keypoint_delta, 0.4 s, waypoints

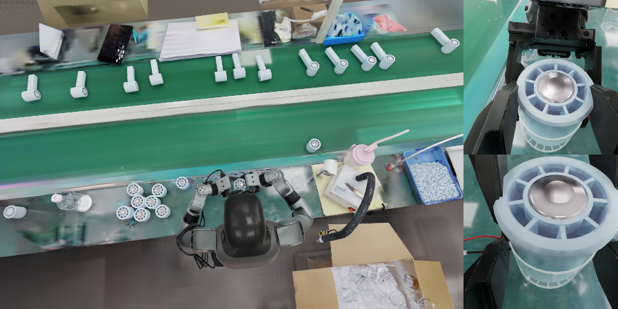R 37 1059 185, -84 52 -16, -18 3 98, 56. L 29 1016 184, 91 34 22, 25 -3 -97, 47. Camera 1111, 0 95 30, 100 0 0

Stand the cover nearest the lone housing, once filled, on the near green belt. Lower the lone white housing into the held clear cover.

R501501498496499515502498490 L500513499496502513502500489
